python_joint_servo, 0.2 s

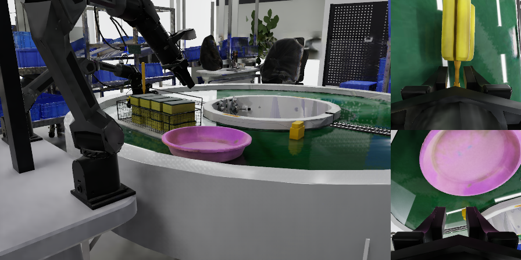R joints 20 68 -57 -23 58 50, 285 -265 223, 55 -16 -82, 33 94 4, 27. L joints 6 151 -129 36 47 67, 609 462 26, 47 49 -74, 83 4 55, 23. Camera -315 -960 327, 65 72 -25, 74 -67 0
right.servo_j([0.350, 1.193, -0.990, -0.402, 1.005, 0.866])
right.gripper.move(0.027)
left.servo_j([0.101, 2.633, -2.254, 0.627, 0.813, 1.166])
left.gripper.move(0.023)

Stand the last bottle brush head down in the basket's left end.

left.servo_j([0.099, 2.663, -2.322, 0.613, 0.840, 1.186])
left.gripper.move(0.022)
